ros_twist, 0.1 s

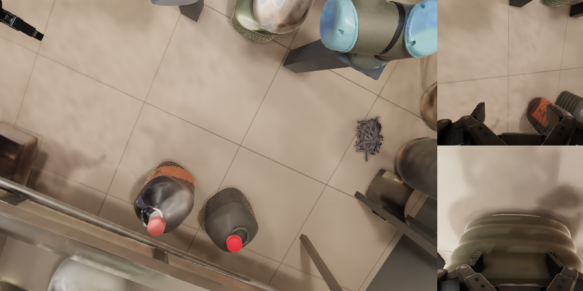R 264 -5 111, -63 3 -78, 4 -100 -7, 88. L -402 621 637, -18 -41 -89, 1 -91 42, 87. Camera -314 85 1531, -18 -14 -97, 43 -90 5

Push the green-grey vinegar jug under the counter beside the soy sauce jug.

right_twist: {linear: {x: -0.043, y: -0.014, z: -0.013}, angular: {x: 0.00, y: 0.03, z: -0.04}}
right_gripper: {position: 0.088}
left_twist: {linear: {x: 0.000, y: 0.000, z: 0.000}, angular: {x: 0.00, y: 0.00, z: 0.00}}
left_gripper: {position: 0.087}
